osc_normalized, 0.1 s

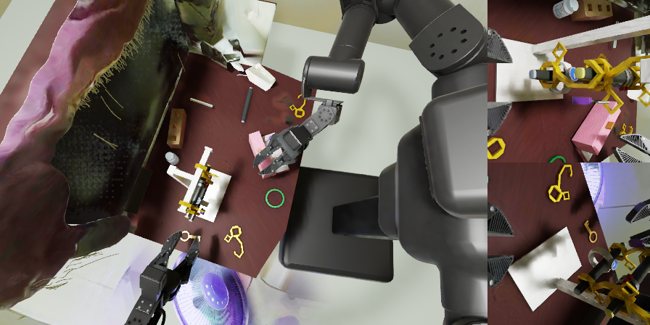R 333 -59 148, 56 49 -67, 73 -68 11, 22. L 497 177 142, -13 -78 -61, -99 17 -1, 43. Camera 348 126 859, 4 -25 -97, -99 -17 0

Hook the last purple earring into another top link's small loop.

[-0.053, -0.152, -0.072, -0.134, 0.142, -0.053, 0.59, 0.000, 0.000, 0.000, 0.000, 0.000, 0.000, 0.18]
